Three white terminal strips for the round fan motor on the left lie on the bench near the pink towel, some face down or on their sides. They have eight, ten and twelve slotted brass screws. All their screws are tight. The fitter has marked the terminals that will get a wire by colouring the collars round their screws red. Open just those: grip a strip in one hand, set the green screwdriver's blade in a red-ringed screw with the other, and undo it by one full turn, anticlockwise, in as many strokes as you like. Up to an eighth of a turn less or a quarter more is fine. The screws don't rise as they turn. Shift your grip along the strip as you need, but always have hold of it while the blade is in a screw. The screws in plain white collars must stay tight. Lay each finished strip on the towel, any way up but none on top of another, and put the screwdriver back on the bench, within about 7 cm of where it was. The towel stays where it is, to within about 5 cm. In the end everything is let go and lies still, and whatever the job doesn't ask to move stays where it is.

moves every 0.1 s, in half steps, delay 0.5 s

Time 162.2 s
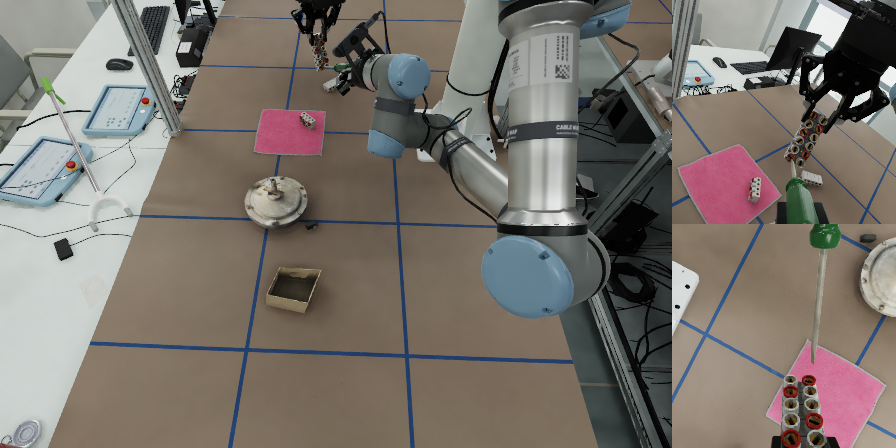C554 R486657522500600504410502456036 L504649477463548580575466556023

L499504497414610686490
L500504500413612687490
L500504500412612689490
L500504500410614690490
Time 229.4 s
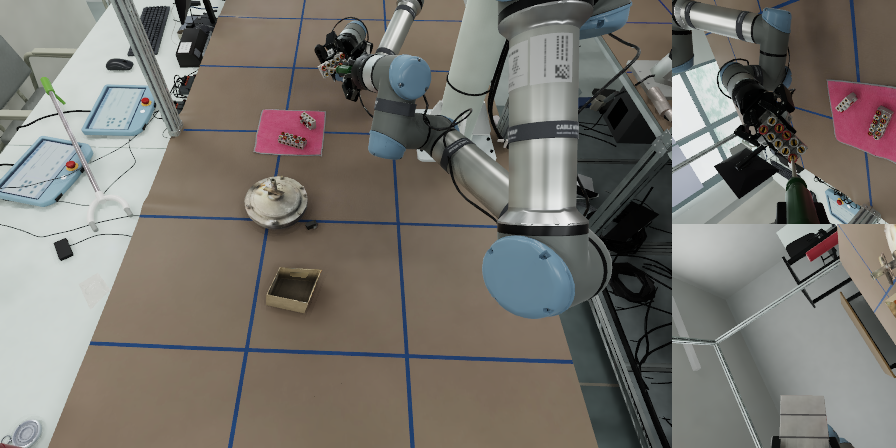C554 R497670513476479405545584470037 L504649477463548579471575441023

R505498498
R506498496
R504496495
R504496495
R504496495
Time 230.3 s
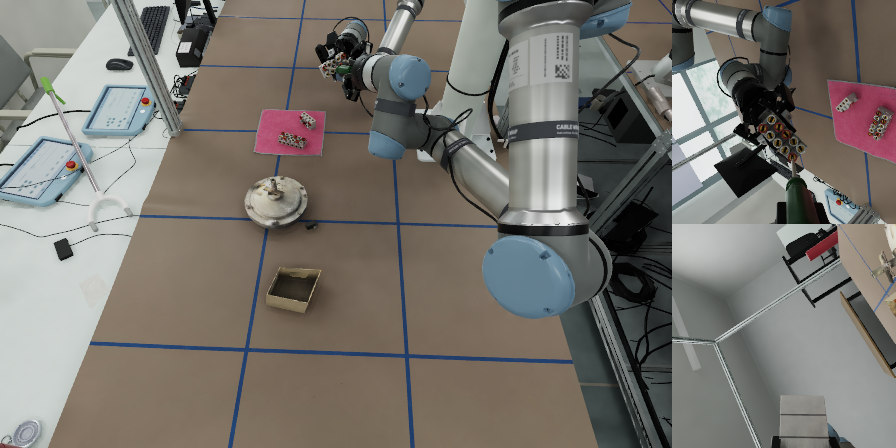C554 R497669513476479405545584470037 L504649477463548579472576441023

R503496493
R503494493
R502494494
R501496496
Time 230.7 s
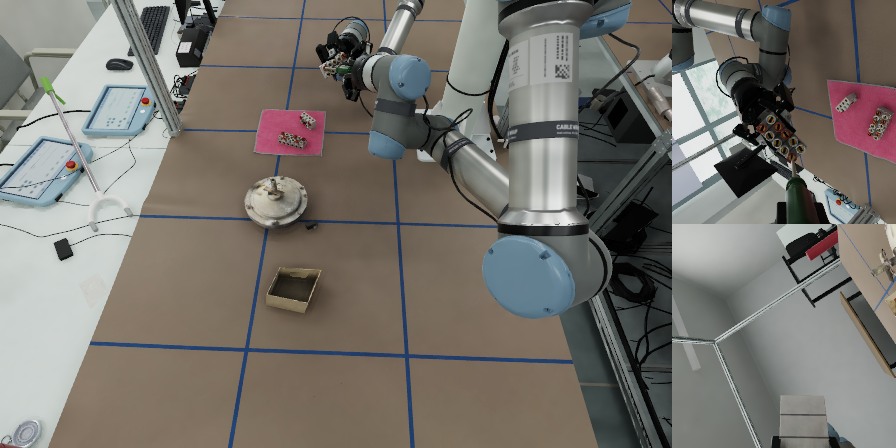C554 R498669512476479405545584470037 L504649477463548579472576441023

R501496496
R501496496
R501498498
hold
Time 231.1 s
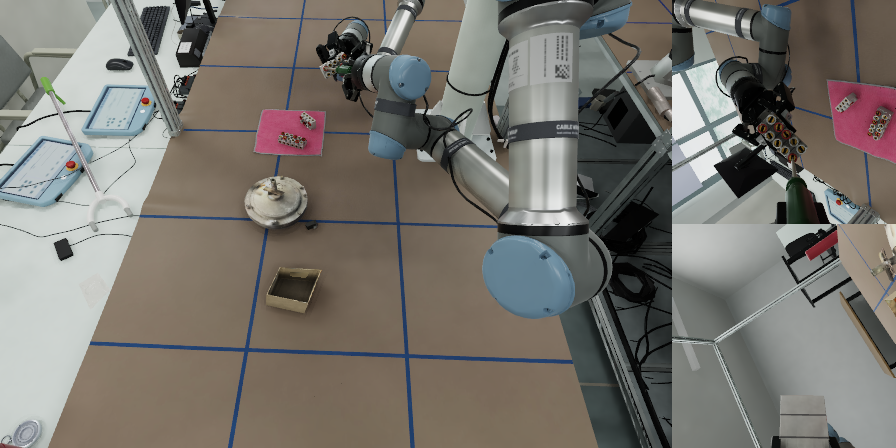C554 R498669512476479405545584470037 L504649477463548579472576441023

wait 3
R500498500
R498498499
R496496499
R494496498
R494496498 L500500500516478463490
R496496500 L500500500533458429490
R496498500 L498500499547438396490
L498500499558424374490
L498500499564416362490
L498500499567412356490
L500500500568410352490
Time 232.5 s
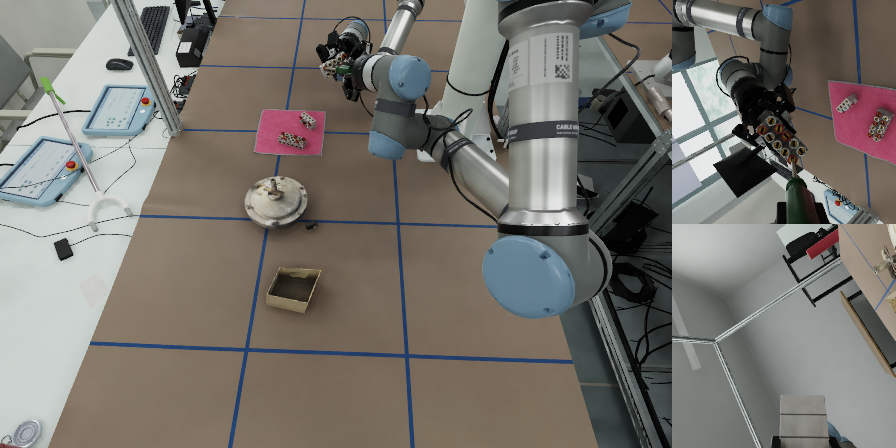C554 R498668511476479405545584470037 L504649477463548579477578442023

L500500500570408351490
L500500500572408348490
L500498500573406344490
L500498500575404340490
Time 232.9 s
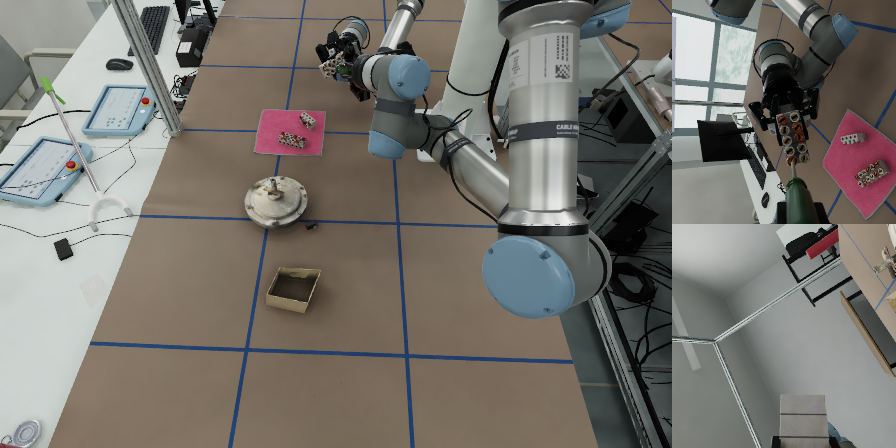C554 R498668511476479405545584470037 L504649477463548579531587462023

L502498501576402336490
L500500500577400334490
L500500500578398331490
L500500500581396328490
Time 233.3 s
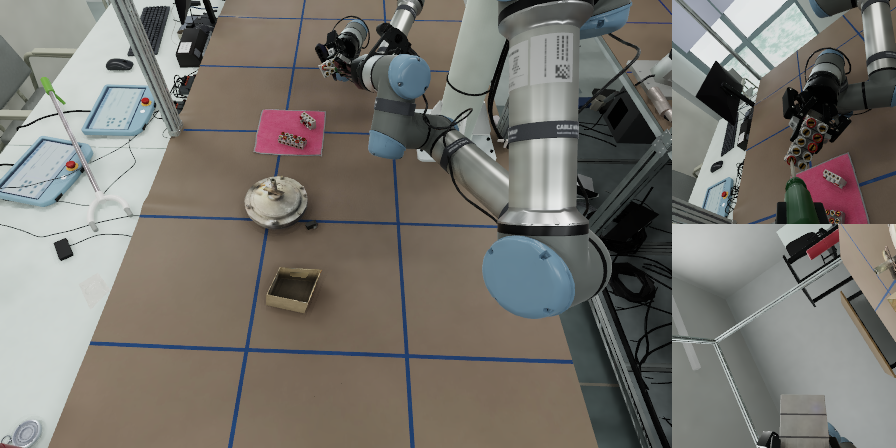C554 R497668511476479405545584470037 L504649477463548579581559502023

L500500500582394326490
L500500500584392322490
L498500499585390318490
L498500499586388314490
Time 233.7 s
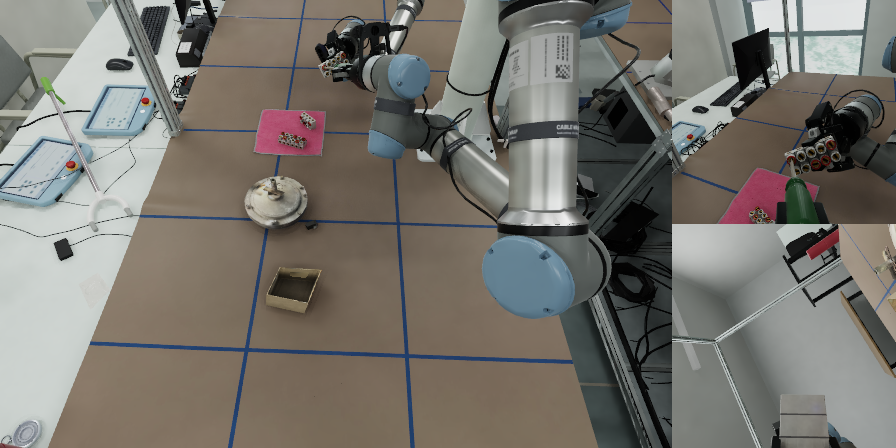C554 R497668511476479405545584470037 L504649477463548579591503541023

L498500499588386311490
L498500499588384309490
L498500499590382305490
L498500499591380301490
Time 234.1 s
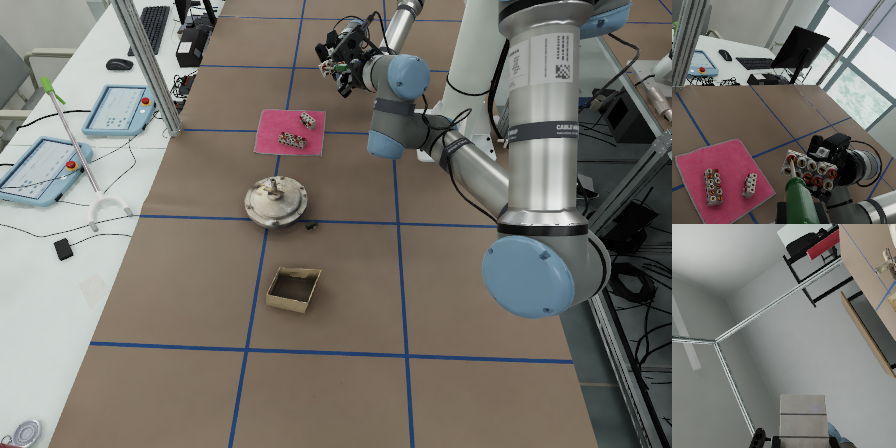C554 R497668511476479405545584470037 L504649477463548580558445560023

L498500499593378298490
L498500499596376295490
L498500499597374293490
L498500499598372289490
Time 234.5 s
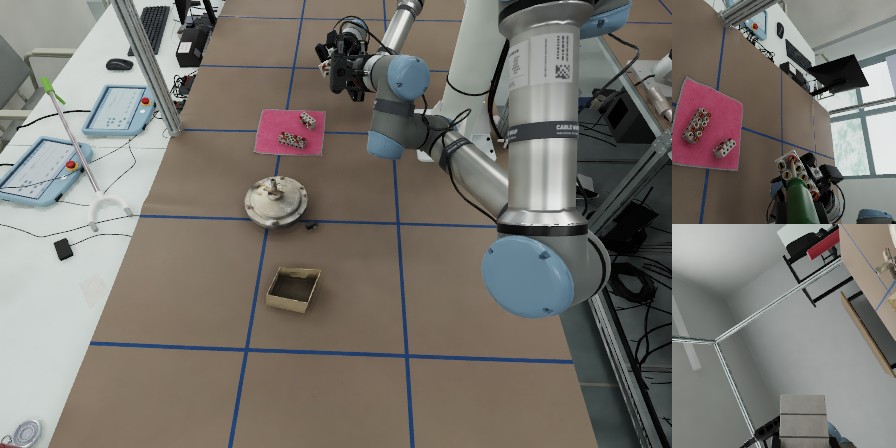C554 R497668511476479405545584470037 L504649477463548580497414550023

L498500499599370285490
L498500499600368283490
L498500499603366280490
L498500499605364277490
